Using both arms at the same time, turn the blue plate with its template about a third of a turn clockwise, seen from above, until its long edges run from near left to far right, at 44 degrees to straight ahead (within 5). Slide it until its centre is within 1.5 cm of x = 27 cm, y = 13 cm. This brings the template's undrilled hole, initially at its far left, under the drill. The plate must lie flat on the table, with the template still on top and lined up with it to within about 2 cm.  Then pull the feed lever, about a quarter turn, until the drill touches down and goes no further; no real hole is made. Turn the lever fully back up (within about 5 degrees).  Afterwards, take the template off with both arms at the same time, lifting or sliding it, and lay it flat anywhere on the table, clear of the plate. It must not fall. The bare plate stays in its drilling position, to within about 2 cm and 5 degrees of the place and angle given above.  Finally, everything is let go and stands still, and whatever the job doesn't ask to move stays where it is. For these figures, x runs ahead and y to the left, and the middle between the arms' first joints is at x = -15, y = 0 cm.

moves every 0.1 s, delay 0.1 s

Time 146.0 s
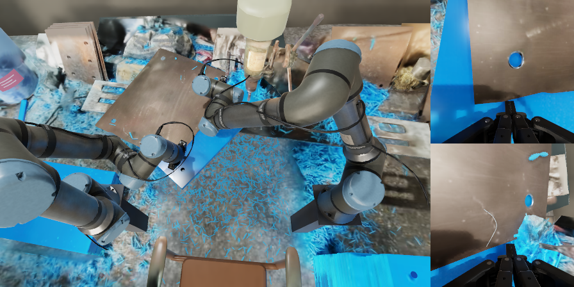C563 R505744449529577557535436569001 L460745360515594531542466584001

R500500500500500500500 L500500500
R502500496
hold
hold
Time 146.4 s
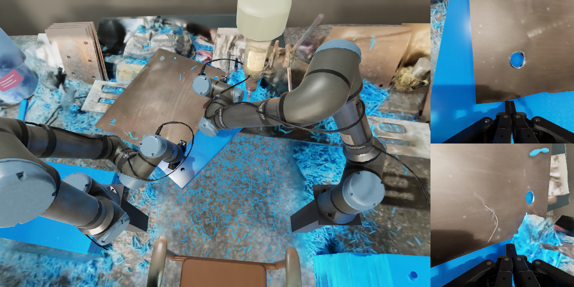C563 R506744450529577557535436569001 L460745360515594531542466584001

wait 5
R499499501
R499499501
R499499502 L500500501
R499501502499499500500 L499499502
R498501503 L499500502500499500500
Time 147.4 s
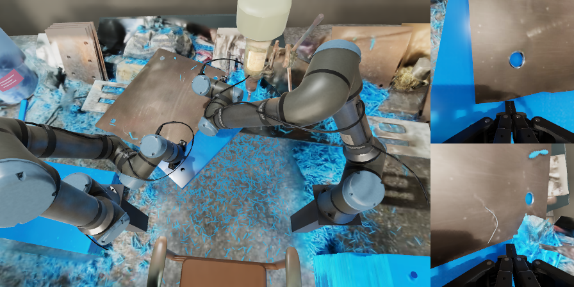C563 R505744450528577557534436569001 L460745360515594531542466584001

R498502503 L499500502
R498502503
R499502503500499500500 L499500502
R498502504 L499500502500499500500
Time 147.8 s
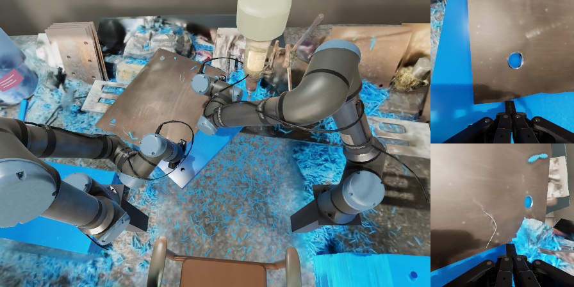C563 R504744451528578557534437570001 L460745361515594531541465584001

R498502504 L499501503
R498502505500499500500 L499501502500498500500
R498502505 L499501503
R497502506500498500500 L499501503500498501500
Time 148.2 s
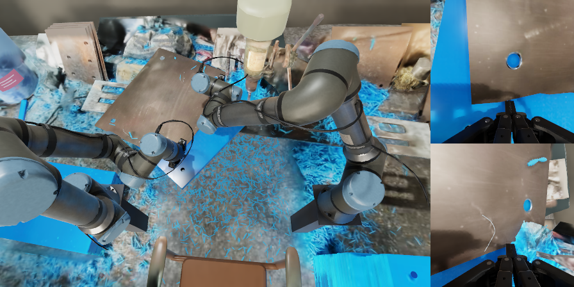C563 R503744452527578557533437570001 L460744362515594531540465585001

R496502506 L499501503
R496502506 L499501503499498501500
R496502506500499500500 L499501502
R497502506500498499500 L499501503500498500500
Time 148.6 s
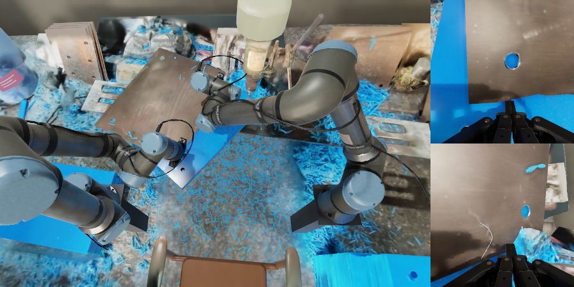C563 R501744454526578558532437570001 L460744363514594531538466586001

R496502507 L499501503500498500500
R495502507500498500500 L499501504
R496502507 L498501503500498500500
R496502507500498500500 L498501503500498500500
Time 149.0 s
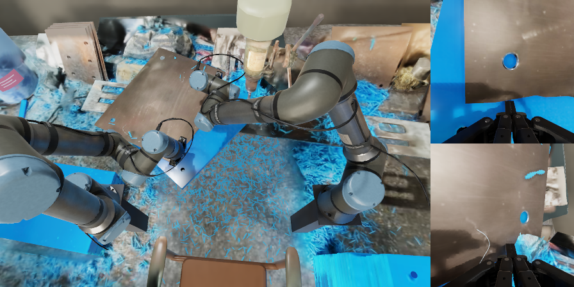C563 R499744457524578558530437571001 L460744364514594531537466587001

R496502507 L498501504500497501500
R496502507500498499500 L499501503
R495502507 L499501504500498501500
R496502507500498500500 L499501503
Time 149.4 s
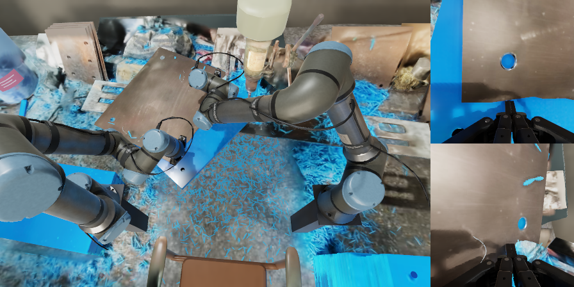C563 R497744459523577559529437572001 L460744365513594532534466587001

R495502506500498500500 L499501504500498500500
R496502506 L499501504
R495503506499498499500 L499501504500497500500
R496503507 L499501503
